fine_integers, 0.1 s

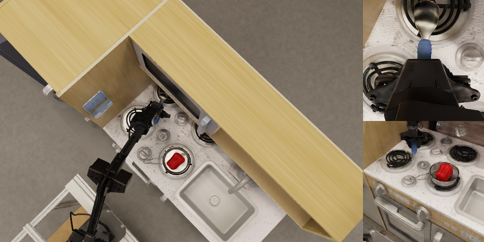R 430 158 116, 22 12 -97, 48 -88 1, 22. Camera 308 -80 1285, 13 13 -98, 70 -72 0
42975,15786,11642,-29627,-7636,-3842,2206

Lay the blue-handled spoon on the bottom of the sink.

43024,15585,11769,-29720,-7331,-3947,0
